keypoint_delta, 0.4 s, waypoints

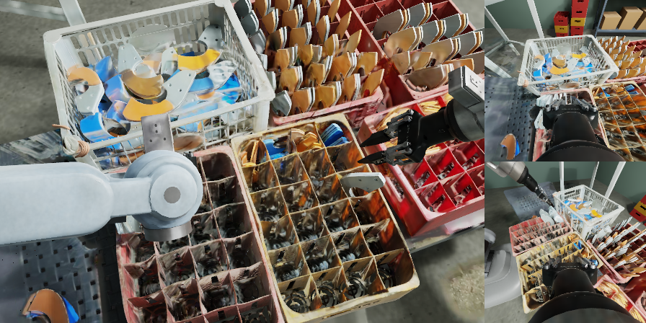R 224 693 387, -61 78 12, 22 2 98, 34. L -135 713 384, -13 81 57, 98 4 17, 16. Camera 987, 0 88 47, 100 0 0

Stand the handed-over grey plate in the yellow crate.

R500500500499499496501500504 L491551479506501499498503493
